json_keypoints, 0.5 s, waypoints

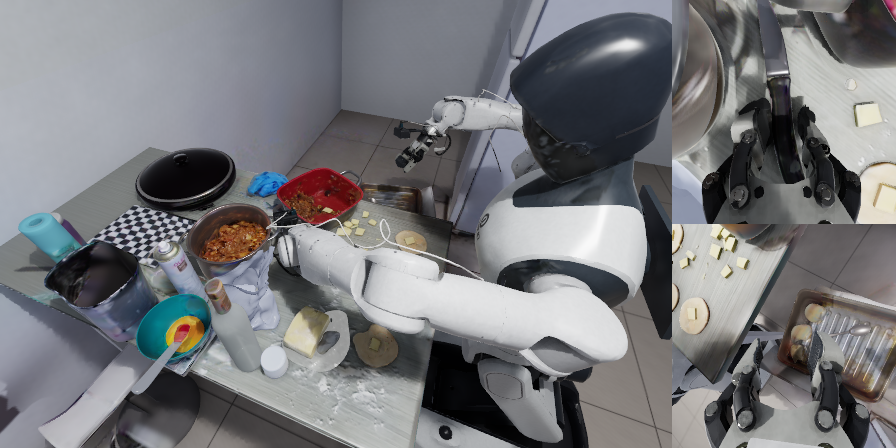R 384 -408 356, 44 54 -72, 54 -80 -27, 58. L 608 61 289, 39 -49 -78, -79 -62 0, 31. Camera 265 591 1045, 25 -65 -71, -93 -36 0
{"right": {"points": [331.7, -472.5, 442.8, 363.4, -376.8, 366.9, 405.6, -439.2, 346.1]}, "left": {"points": [560.9, 120.0, 382.0, 587.7, 45.0, 288.7, 627.7, 76.5, 288.8]}}

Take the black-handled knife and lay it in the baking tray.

{"right": {"points": [330.8, -473.2, 446.9, 363.5, -375.2, 373.8, 404.9, -439.6, 349.9]}, "left": {"points": [562.1, 119.6, 392.9, 601.1, 53.9, 299.9, 616.9, 66.3, 299.9]}}
